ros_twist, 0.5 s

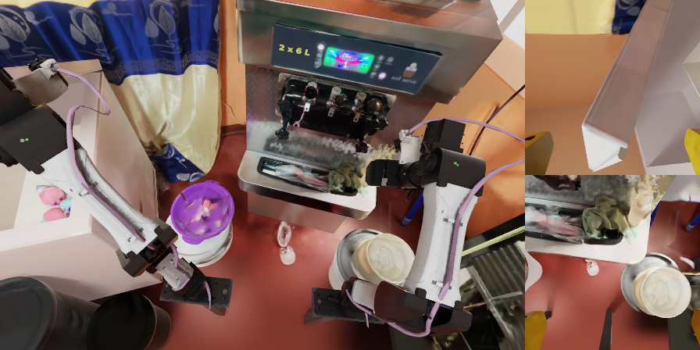R 272 -277 314, 49 -1 -87, -1 -100 1, 94. L 225 552 553, 58 79 -22, -11 -19 -98, 90. Camera -118 39 890, 53 3 -85, 9 -100 2

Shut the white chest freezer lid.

right_twist: {linear: {x: 0.000, y: 0.000, z: 0.000}, angular: {x: 0.00, y: 0.00, z: 0.00}}
right_gripper: {position: 0.094}
left_twist: {linear: {x: 0.028, y: 0.073, z: -0.068}, angular: {x: -0.05, y: 0.03, z: 0.00}}
left_gripper: {position: 0.091}
